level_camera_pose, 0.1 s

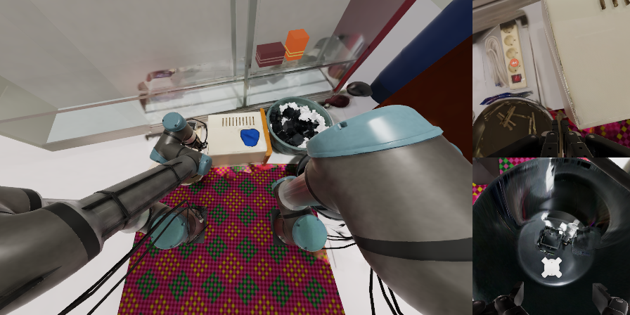R 582 653 151, 0 100 -1, 10 1 100, 87. L -220 701 342, 4 99 12, 99 -2 -16, 6. Camera 747, -1 93 38, 100 1 0
R645663288500600499510501600087 L445675336504599512599498484006

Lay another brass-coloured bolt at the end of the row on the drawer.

R646663288500600499510501600088 L454665338502599512600498503000
